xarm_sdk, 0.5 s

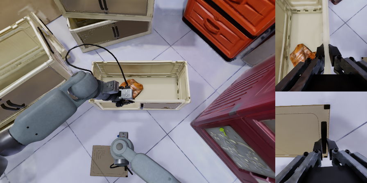R 201 21 33, -26 -2 -97, 9 -100 -1, 13. L 497 3 225, 5 -57 -82, -100 -9 0, 11. Camera 323 -36 1016, 27 3 -96, 9 -100 0
right.set_servo_cartesian([201.1, 20.8, 32.7, -179.5, 14.9, 5.5])
right.set_gripper_position(106)
left.set_servo_cartesian([497.3, 3.0, 224.8, 179.7, -35.0, -84.4])
left.set_gripper_position(92)

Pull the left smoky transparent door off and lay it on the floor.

right.set_servo_cartesian([201.2, 19.0, 26.5, -180.2, 15.1, 5.6])
right.set_gripper_position(224)
left.set_servo_cartesian([497.2, 2.9, 224.8, 179.7, -35.0, -84.4])
left.set_gripper_position(0)
